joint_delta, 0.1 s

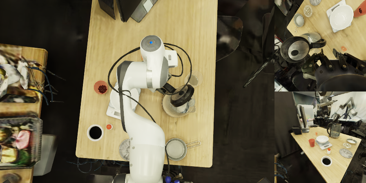R joints 1 38 -2 -68 -8 99 38, 705 -37 286, -13 -16 -98, 59 78 -21, 46. Camera 472 47 1447, 13 1 -99, 7 -100 0

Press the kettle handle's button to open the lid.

R508556500611505442512541
